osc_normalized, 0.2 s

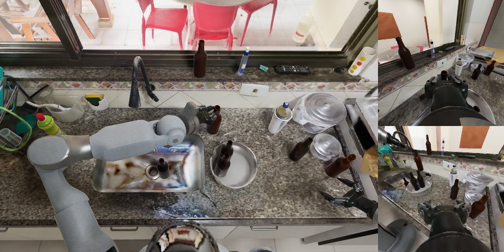R 301 -581 213, 71 41 -57, 49 -87 -1, 102. L 585 -138 333, 63 -62 -47, -71 -70 -3, 26. Camera 0 -4 1151, 52 -2 -85, -1 -100 1

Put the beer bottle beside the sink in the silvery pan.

[0.000, 0.000, 0.000, 0.000, 0.000, 0.000, -1.00, -0.061, -0.165, 0.068, 0.012, 0.011, -0.089, 1.00]
